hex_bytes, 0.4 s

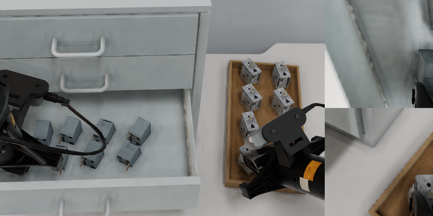R 161 712 434, -43 66 62, 82 0 57, 22. L -204 632 373, -2 98 20, 96 8 -27, 20. Camera 765, 1 80 60, 100 -1 0

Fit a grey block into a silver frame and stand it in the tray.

B127485717E1A1E717FFF8788184FD81E9438D3FFF
